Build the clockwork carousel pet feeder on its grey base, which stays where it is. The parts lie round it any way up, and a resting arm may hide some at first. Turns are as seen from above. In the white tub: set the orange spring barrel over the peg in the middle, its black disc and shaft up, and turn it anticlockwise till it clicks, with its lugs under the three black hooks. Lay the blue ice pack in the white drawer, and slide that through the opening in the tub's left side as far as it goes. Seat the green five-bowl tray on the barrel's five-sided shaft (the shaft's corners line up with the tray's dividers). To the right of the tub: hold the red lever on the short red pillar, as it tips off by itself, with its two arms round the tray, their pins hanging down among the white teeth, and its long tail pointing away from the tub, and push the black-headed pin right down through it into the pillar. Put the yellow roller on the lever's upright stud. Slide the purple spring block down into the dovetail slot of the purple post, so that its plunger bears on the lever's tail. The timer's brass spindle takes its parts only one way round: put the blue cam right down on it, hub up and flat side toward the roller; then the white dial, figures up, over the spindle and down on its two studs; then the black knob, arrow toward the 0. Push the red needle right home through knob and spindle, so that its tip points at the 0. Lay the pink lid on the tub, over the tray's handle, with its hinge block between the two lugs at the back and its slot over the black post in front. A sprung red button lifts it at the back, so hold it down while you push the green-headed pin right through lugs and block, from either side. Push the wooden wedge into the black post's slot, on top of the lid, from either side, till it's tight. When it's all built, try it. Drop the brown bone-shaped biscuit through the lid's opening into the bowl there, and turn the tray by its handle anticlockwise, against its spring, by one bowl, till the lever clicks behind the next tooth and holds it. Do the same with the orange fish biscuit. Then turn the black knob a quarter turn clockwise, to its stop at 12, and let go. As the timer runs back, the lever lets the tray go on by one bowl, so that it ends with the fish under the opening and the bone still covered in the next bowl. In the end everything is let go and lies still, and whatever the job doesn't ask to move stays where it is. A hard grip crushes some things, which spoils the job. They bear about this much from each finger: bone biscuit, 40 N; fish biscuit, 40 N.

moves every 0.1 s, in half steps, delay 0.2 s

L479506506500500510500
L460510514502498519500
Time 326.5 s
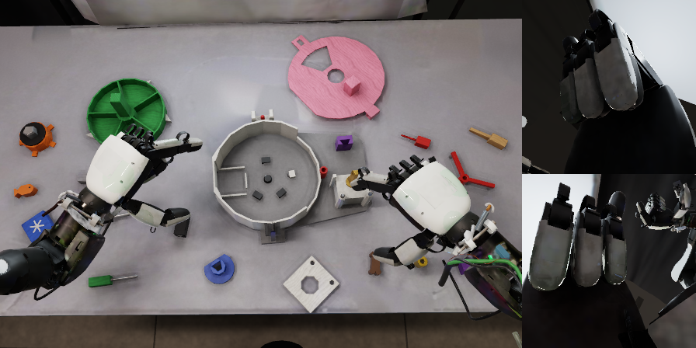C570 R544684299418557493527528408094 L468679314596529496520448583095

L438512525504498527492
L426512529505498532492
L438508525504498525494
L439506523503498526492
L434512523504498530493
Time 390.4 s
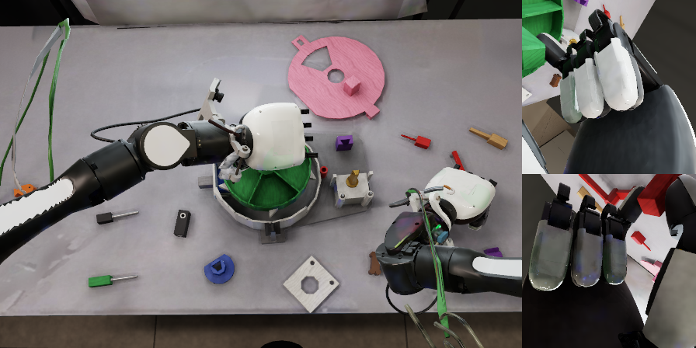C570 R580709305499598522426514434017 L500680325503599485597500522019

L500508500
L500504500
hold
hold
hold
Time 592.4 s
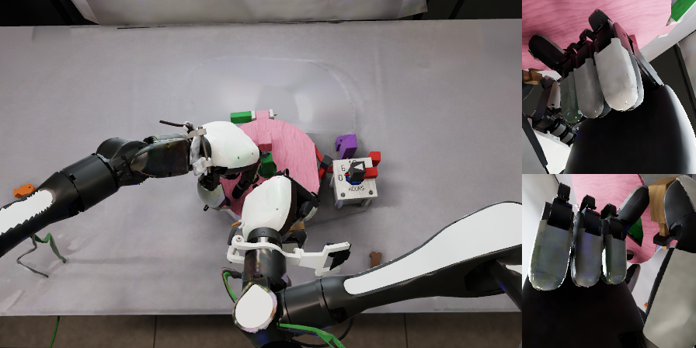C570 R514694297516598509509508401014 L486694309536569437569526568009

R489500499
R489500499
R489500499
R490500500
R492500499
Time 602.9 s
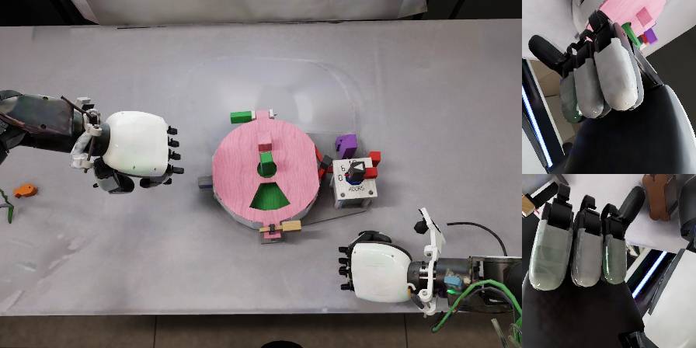C570 R549711284500600501599501487030 L448680311495583445596520521009

L491484502502504493500
L493484501502504493500
L493484501502502493500
L493484501502502493500
L493484501502504493500
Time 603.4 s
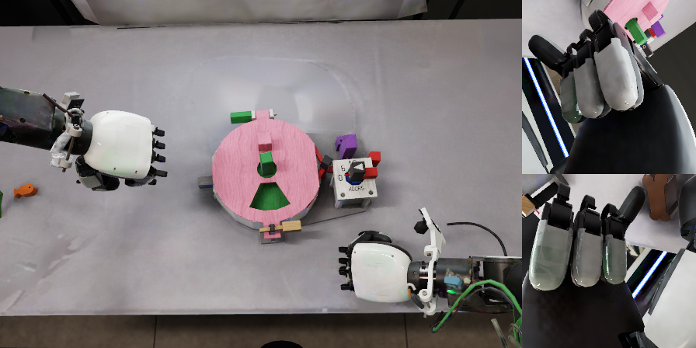C570 R549711284500600501599501487030 L442679311491585448597519514009

L493484501501502494500
L501484502
L507486502501498494500
R499504498499500498468 L508488501501498494500
R499504498499500498468 L508488501501498494500
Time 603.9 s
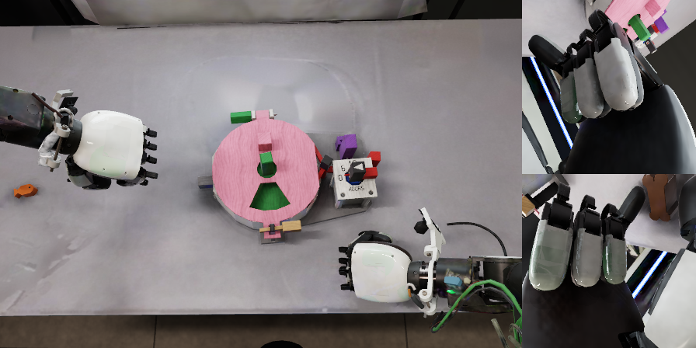C570 R549711284500600501599501487030 L440678311490585449598518511009

R496502498498500501480 L508488501501498494500
R494498499500500503492 L508488501501498494500
R493498498500500503492 L506492501
R493498498500498503492 L504494499
R496500498
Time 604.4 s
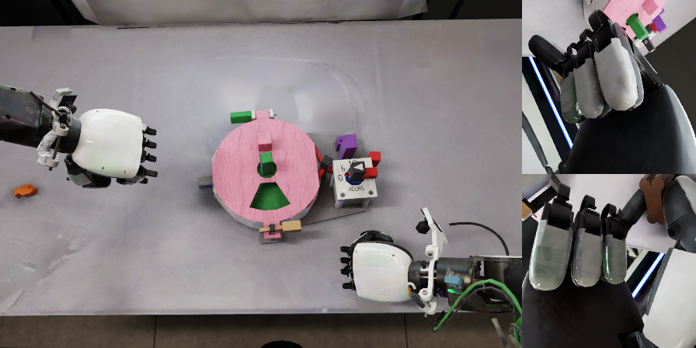C570 R550712284502600501599499486012 L440677312491586449598517512009

R494500499
R496500498
R496500498
R496500498
R496500498
R496498498
R496500498
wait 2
R496500498
R496498498
R496500498
R496482501
R496466501
R495438507503502500492
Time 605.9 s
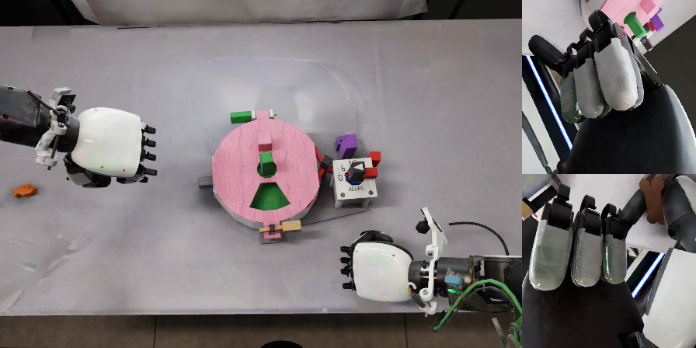C570 R549712284501600500599499486012 L440676312492586449598517512009

R501420514503504497492
R496404521505508496492
R490396526507510497492
R475410536509516498492
R464428544510522497492
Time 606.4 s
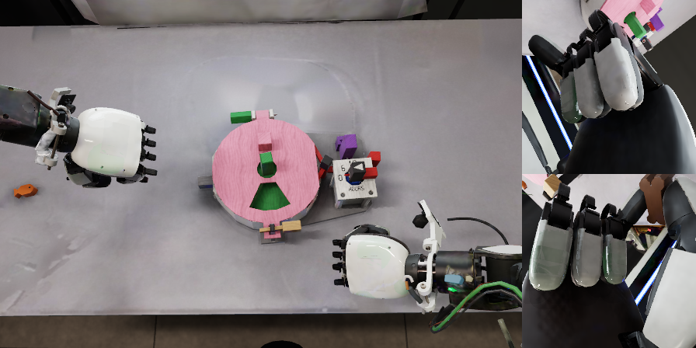C570 R544698284499600497599501484012 L440676312492586449598517512009

R454456548509524498492
R444474548508520501492
R440488543505518503492
R437494543504520502492
R435498540500522500492
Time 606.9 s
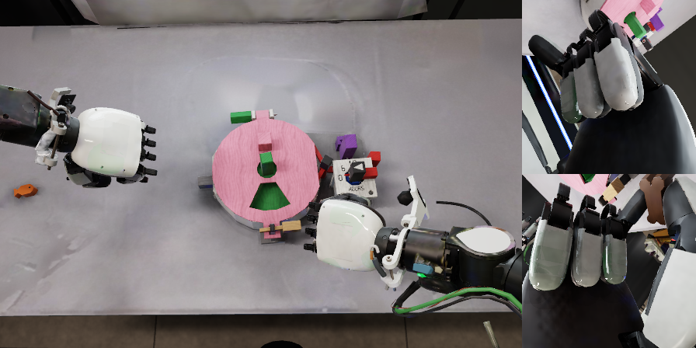C570 R532686294498600501594502466012 L440676312492586449598517512009

R433498541502520499492
R454496526503512500492
R457498527500514500492
R451500534499520498492
R444498542500522497492
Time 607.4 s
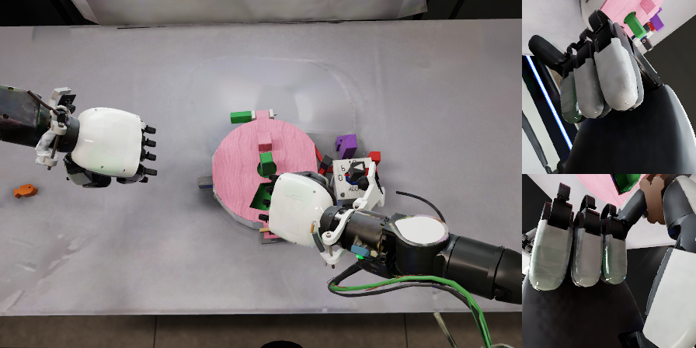C570 R519685301498600501588502453012 L440676312492586449598517512009

R459498525500514500492
R465502518500512500492
R474506521500514497492
R474504526502512496492
R477504519502510499492
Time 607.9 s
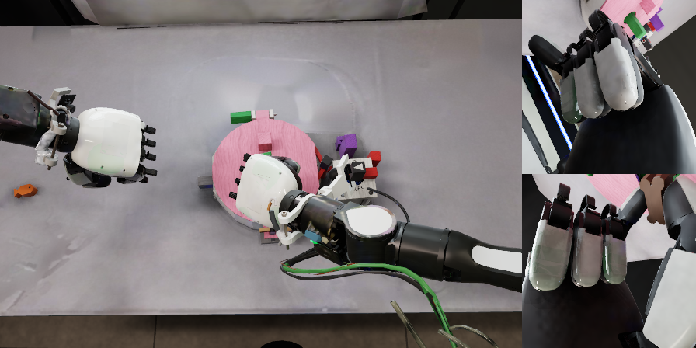C570 R508686307499600500581501441012 L440676312492586449598517512009

R487502513502508499492
R496506511502506499492
R500510510
R502514512502506499492
R505516509500506497492
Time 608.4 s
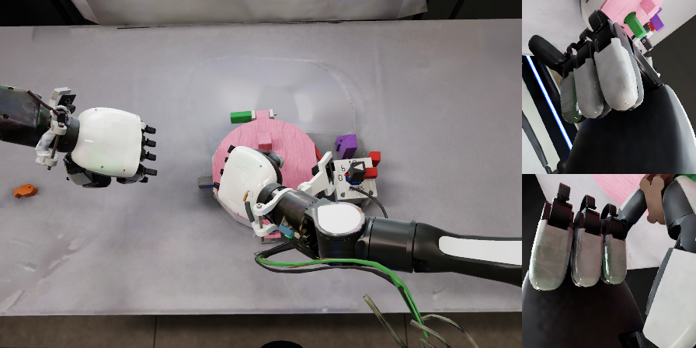C570 R502687310499600501578501437012 L440676312492586449598517512009

R506510508
R507510505
R509510505
R512508506
R512504506
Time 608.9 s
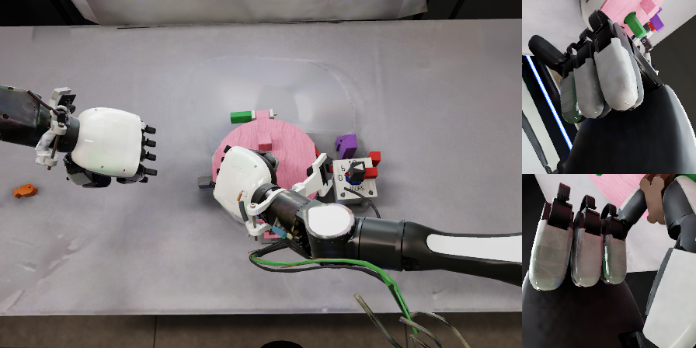C570 R501689310499600500577501436012 L440676312492586449598517512009

R511502507
R512502506
R512502506
R513500507
R509500505
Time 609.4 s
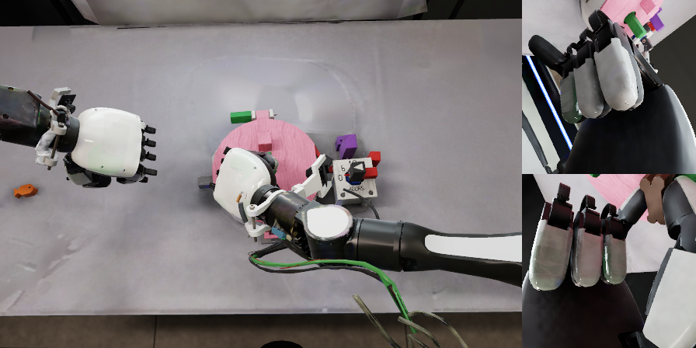C570 R501690310500600500577501436012 L440676312492586449598517512009

R508500504
R505500503
hold
hold
hold
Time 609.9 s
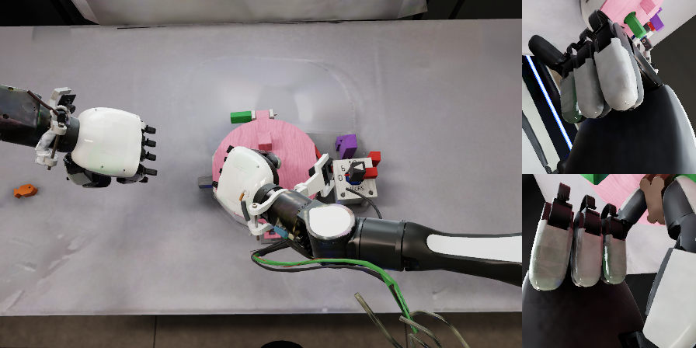C570 R502690311500600501576500435012 L440676312492586449598517512009

hold
R500502500
R501506502
R503508503
R503510503502498499492
R498512501
R497514500
R497514500
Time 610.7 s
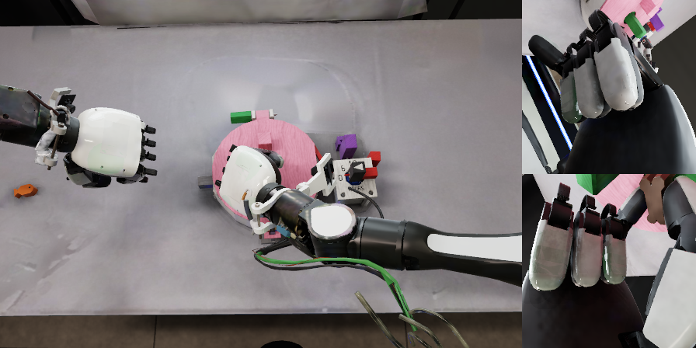C570 R503692311501600501576500435012 L440676312492586449598517512009

R496514498
R496512498
R495510497
R495504497
R495502497
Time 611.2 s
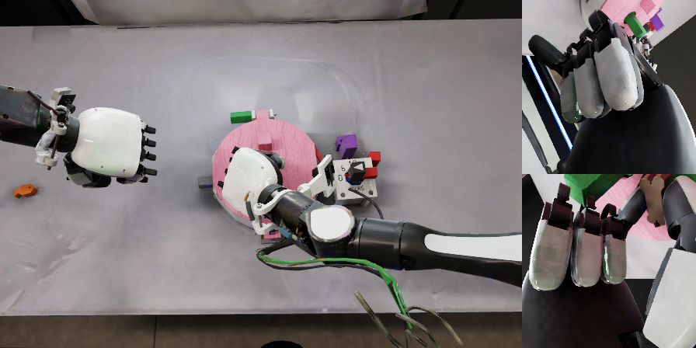C570 R504695312501600502576500435012 L440676312492586449598517512009

R495502497
R495502497
R495502497
R497502497
hold
hold
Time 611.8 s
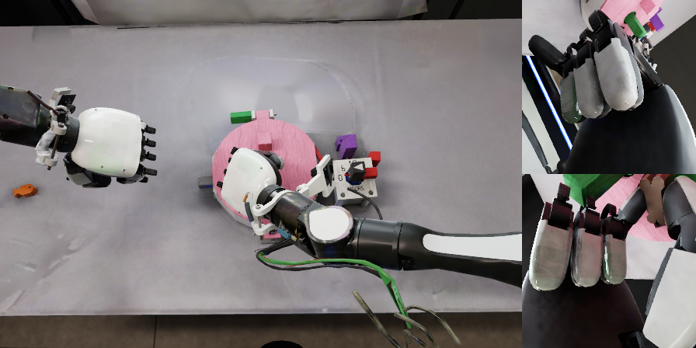C570 R503695312501600502576501435012 L440676312492586449598517512009

hold
hold
R500498500500500500514
R500498500500500500514
R500500500500500500510
R500500500502500499506
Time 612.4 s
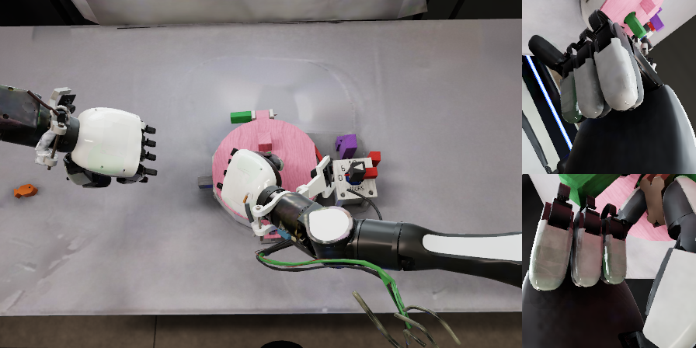C570 R503695312501600501576500435014 L440676312492586449598517512009

R500500500502500499505
R500500500500500500505
hold
R501484502 L525502508500500500505
R503468503 L551504518500500500505
R506460501 L573504526500502500513
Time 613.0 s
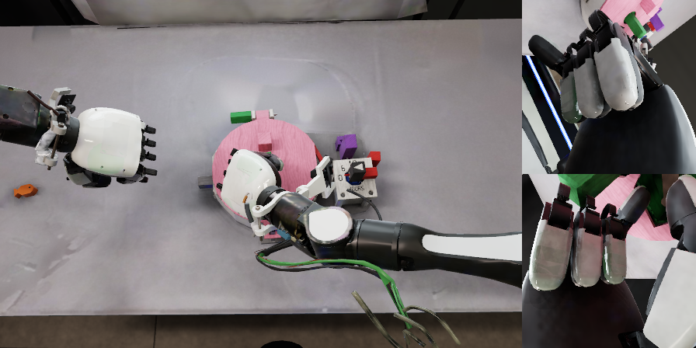C570 R503695312502600502577500436015 L441676312493585448598516513009

R513462503501500504500 L582502529500504500513
R518466501501498507500 L581502530502504499510
R531470501502494509500 L581500530502502499518
R541474500500490510500 L579500529502502499516
R550476501500490510500 L581502530503502500513
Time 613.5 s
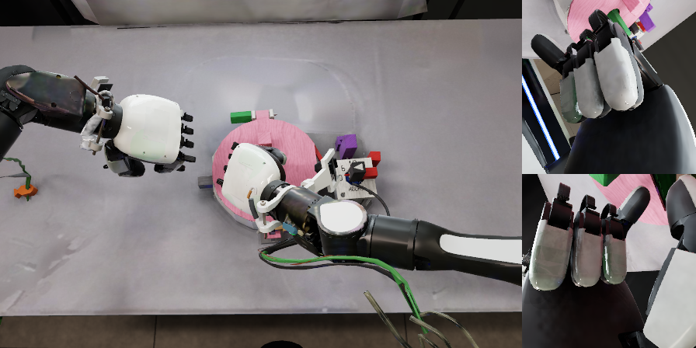C570 R504687311498600502578503438015 L456676317493585448598516513016

R541484503501496507500 L558502520501502502509
R550486498501492504500 L559502522503504500515
R559482494501484504500 L566504524502502499514
R569480490499482508500 L572504529500500500511
R558486499498490504500 L559504519500502500508
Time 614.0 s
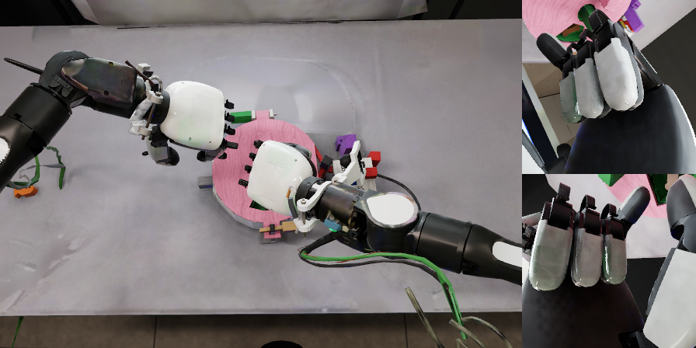C570 R513682310491600502584509446015 L471676322493585448598516513029

R564486500499484498500 L562506520503504500507
R572482501499478496500 L569510522501502502506
R581480499499474496500 L574512528501500502505
R588486511497478497500 L572510522500502500505
R591492517494478499500 L562510517500504500505
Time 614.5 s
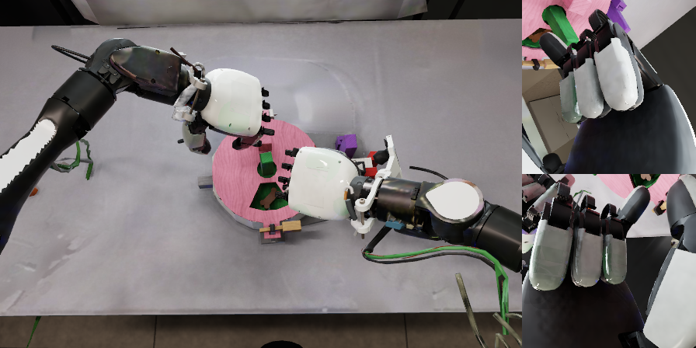C570 R525679307488599497592510461016 L485678328493586449598516514034

R582496519494480499500 L551510513500502500505
R579498529494480502500 L529508507500502500505
R576498534495476507500 L513504503501500502505
R561500531497482505500 L504502502501500502505
R557502529495484504500 L498502501500500500505
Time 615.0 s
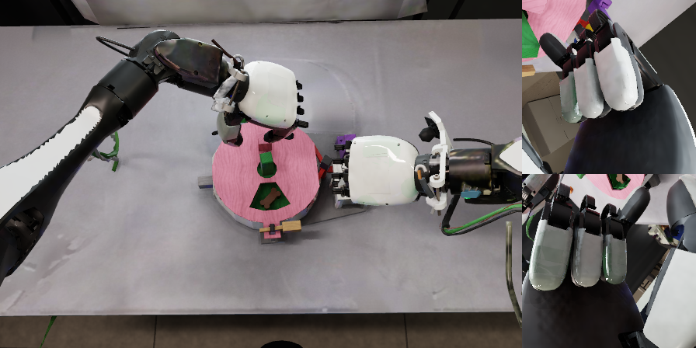C570 R546676312488599491598511483016 L496679331493585449598516512035

R553502527495482507500
R547502526497484505500
R540502524497488503500
R531502519497490503500
R524502514497490503500
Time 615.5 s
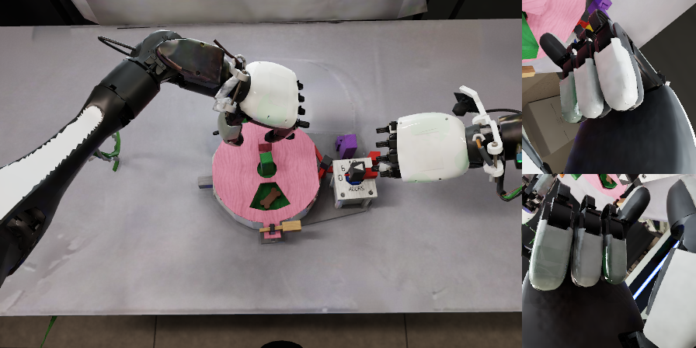C570 R557676318485598487599514494016 L496679331493586449598516513035

R522502511498492501500
R518502509498494501500
R515502509498494501500
R513502507498494501500
R513502507498494501500
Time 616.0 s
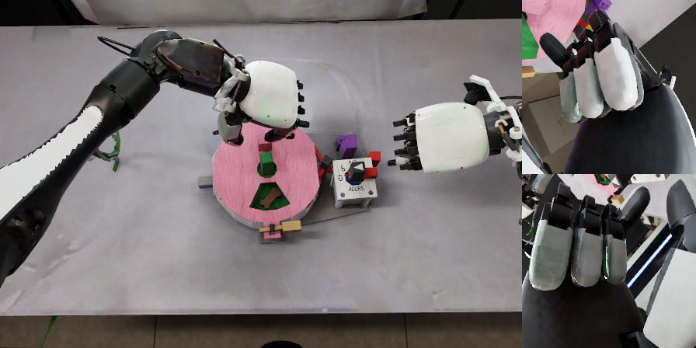C570 R563676321485598485599516501016 L496679331493586449598516513035

R513502507498494501500
R509500505
R504502502
hold
hold
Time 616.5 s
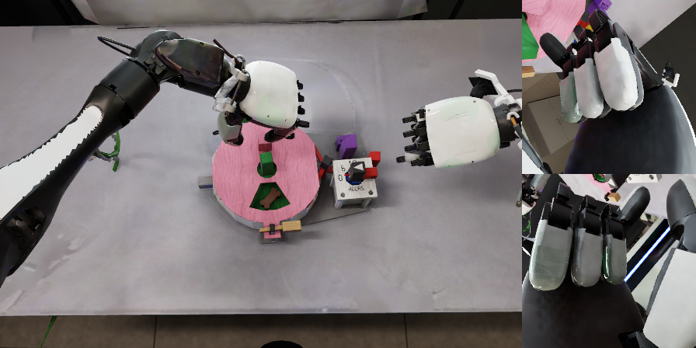C570 R565676322484597483599517504016 L496679331493586449598516513035

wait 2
L511506491500502500500
L520512484500504500500
L522518477
L523520474500506500500
L518518478
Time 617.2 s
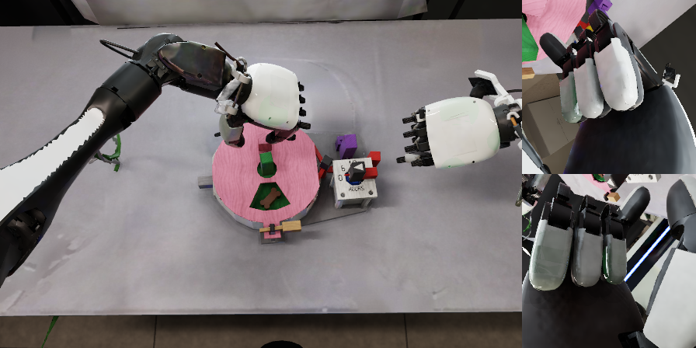C570 R566677322485597483599516505016 L498681330493586449598516512035

L510516484
L506514488
L501514489
L500512490
L498512491
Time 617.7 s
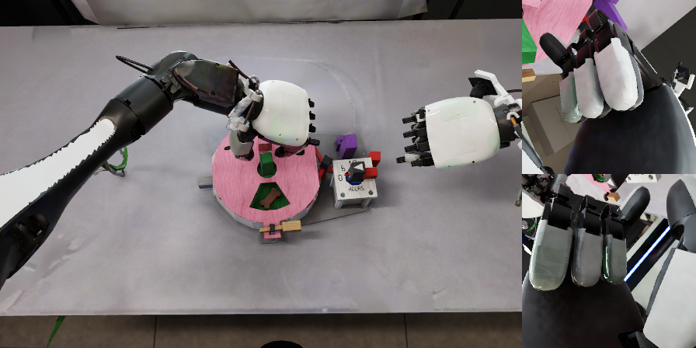C570 R566677322485597483599516505016 L500685326491586449598516510035

L498512491
L498510491
L499506496
L500502497
L502500499500500500462
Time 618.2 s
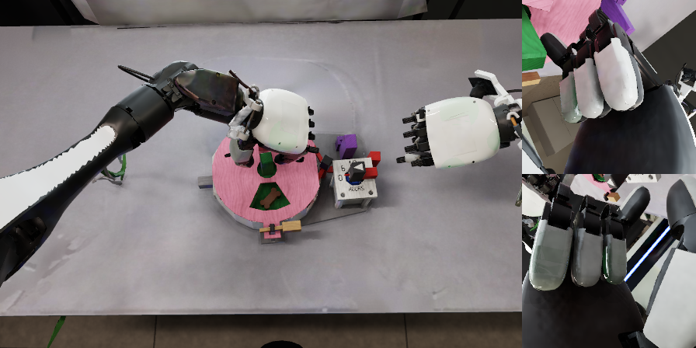C570 R566677322485597483599516505016 L500687325491586449598516510035

L502498499500500500462
L502498499500500500477
L500500497500500500484
L499500498500500500484
L500500500500500500484
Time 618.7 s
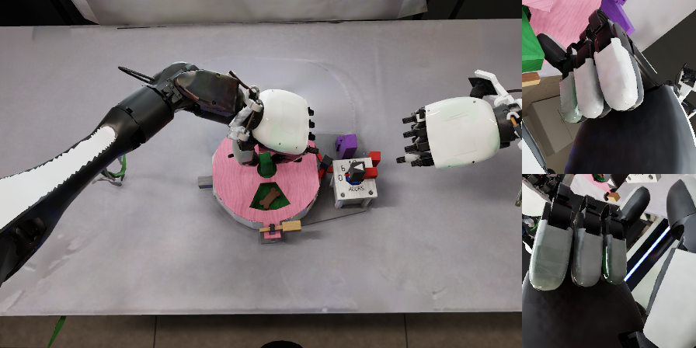C570 R566677322485597483599516505016 L500688325491586449598516510020

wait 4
L498500501498490501490
L497502500500482503490
L497502500501474502490
L497500500503468500490
L497500500503462500490
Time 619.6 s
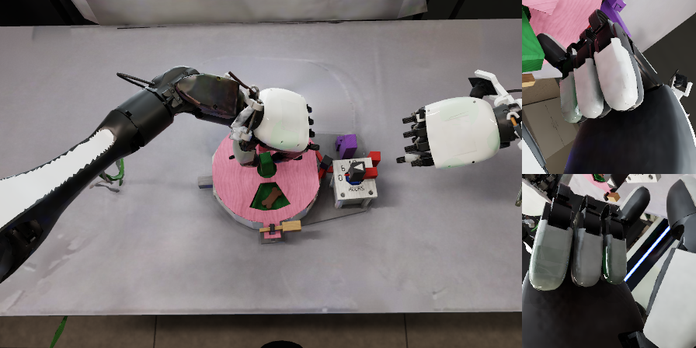C570 R566677322485597483599516505016 L500688325496585448596517521020

L497502500503460500490
L496502501503462500490
L496500501504464502490
L498500501504470502490
L501500502507474502490
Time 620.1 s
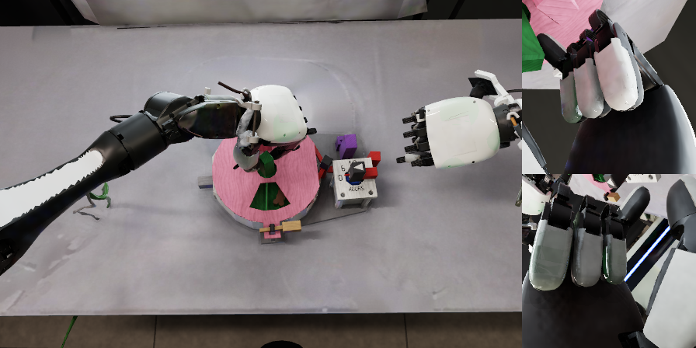C570 R566677322485597483599516505016 L500688325516585449582517555020

L500500500506474501490
L500502500507478502490
L499502498505478503490
L499502498504476505490
L500502500505474506490
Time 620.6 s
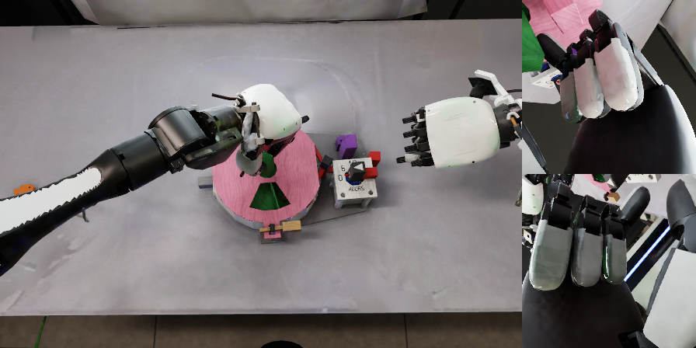C570 R566677322485597483599516505016 L500688325529585456564517575020

L503502500505470506490
L506500501505468503490
L505498503505468503490
L505498503505468503490
L506498501504466502490
